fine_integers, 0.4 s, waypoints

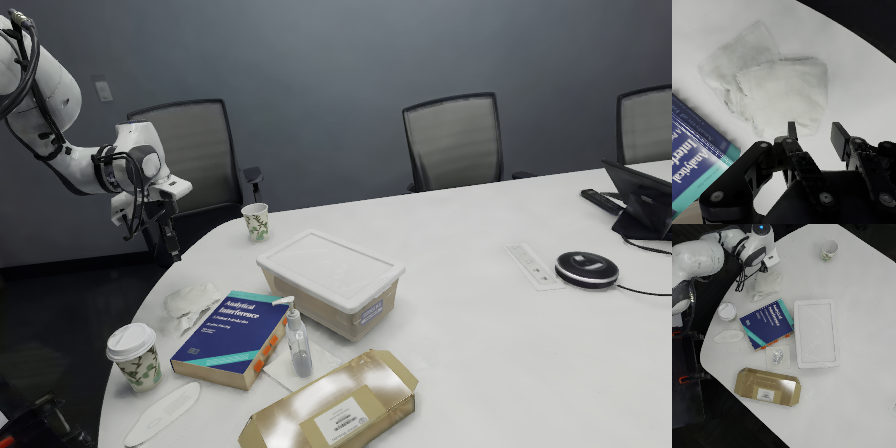R 616 345 141, 0 3 -100, 50 86 2, 39. Camera 124 -536 636, 72 52 -45, 54 -84 -10
61619,34550,14073,-8140,-30228,-441,3897

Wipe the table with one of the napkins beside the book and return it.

63351,39240,9073,-8092,-30319,-31,3864
